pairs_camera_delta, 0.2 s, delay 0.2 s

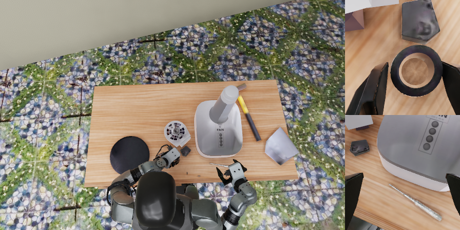R 248 232 964, -31 -49 81, 92 -37 13, 82. L 16 222 1125, 53 -11 84, 59 76 -27, 50. Camera 1169, -1 -34 -94

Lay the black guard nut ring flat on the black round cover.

L: position x=+2 y=-9 z=-20 rotation rx=+0.1 ry=+0.4 rz=-0.8 grip=-42
